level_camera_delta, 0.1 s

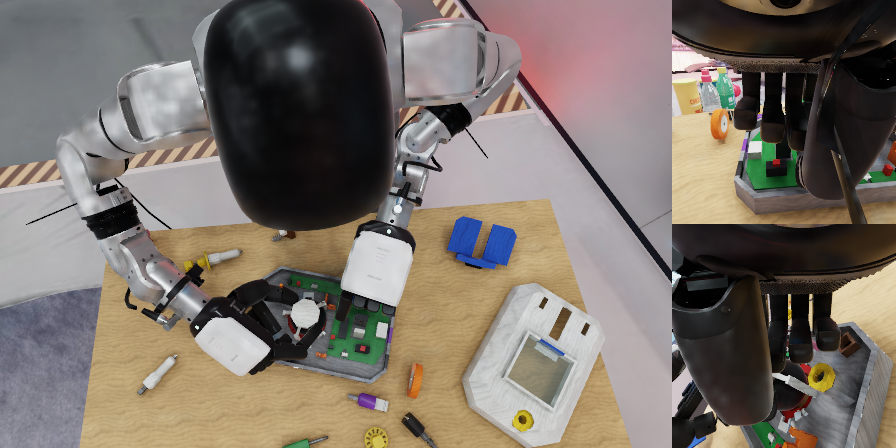R -52 660 128, 71 52 48, 56 0 -83, 43, tips 6 80 206, -10 176 199, -14 78 131, -32 80 122, -51 87 115. L 29 675 158, -42 91 6, 42 13 90, 15, tips -58 -103 196, -69 -160 185, -50 -79 119, -66 -79 108, -83 -84 96. Camera 895, 0 92 40, 100 0 0

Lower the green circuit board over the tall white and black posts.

R501499501501499500478t500500500i500500500m500500500r500500500 L501500500500500499510t500501500i500498500l500500500
